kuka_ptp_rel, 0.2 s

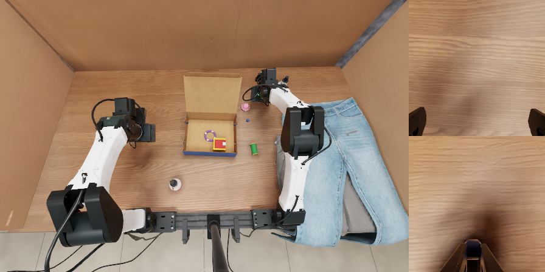R joints 2 138 101 -23 2 4, 570 -250 17, 50 -4 -86, -7 -100 0, 11. L joints 5 89 63 -48 -1 3, 327 273 128, 28 3 -96, 1 -100 -3, 77. Camera 43 25 826, 36 0 -93, -3 -100 -1

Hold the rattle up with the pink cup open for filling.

R: GRIP(0.0)
L: PTP_REL {A1 10.39, A2 1.71, A3 -1.07, A4 4.38, A5 4.38, A6 9.83}
L: GRIP(77.5)
